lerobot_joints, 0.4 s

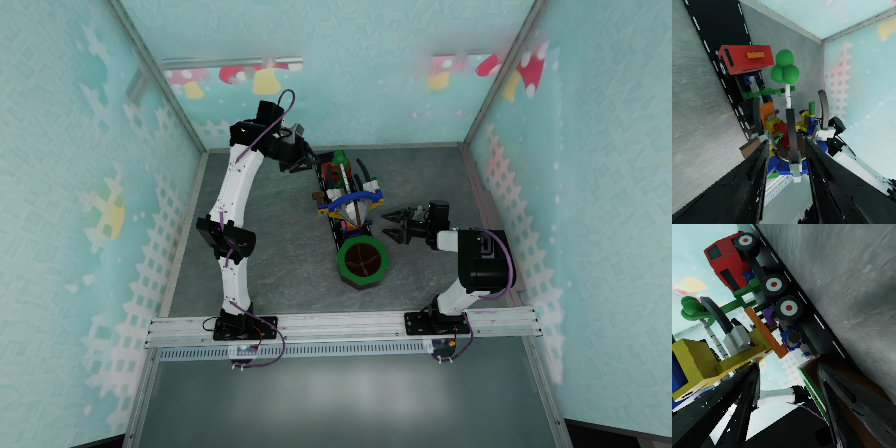R joints -2 94 32 20 -63 73, 322 -166 83, 37 87 -32, -47 -12 -87, 60. L joints -18 122 142 -80 35 -29, 424 72 290, 22 -67 -71, -5 -73 68, 36. Camera -148 6 953, 48 0 -88, -2 -100 -1
{"right_j1.pos": -1.6, "right_j2.pos": 94.1, "right_j3.pos": 31.6, "right_j4.pos": 19.8, "right_j5.pos": -62.5, "right_j6.pos": 73.4, "right_grip.pos": 65, "left_j1.pos": -17.6, "left_j2.pos": 121.8, "left_j3.pos": 142.0, "left_j4.pos": -80.1, "left_j5.pos": 34.6, "left_j6.pos": -29.3, "left_grip.pos": 39}

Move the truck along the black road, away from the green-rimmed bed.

{"right_j1.pos": -1.4, "right_j2.pos": 94.0, "right_j3.pos": 31.4, "right_j4.pos": 21.4, "right_j5.pos": -61.5, "right_j6.pos": 74.7, "right_grip.pos": 65, "left_j1.pos": -11.8, "left_j2.pos": 121.3, "left_j3.pos": 130.8, "left_j4.pos": -75.0, "left_j5.pos": 43.8, "left_j6.pos": -8.6, "left_grip.pos": 45}
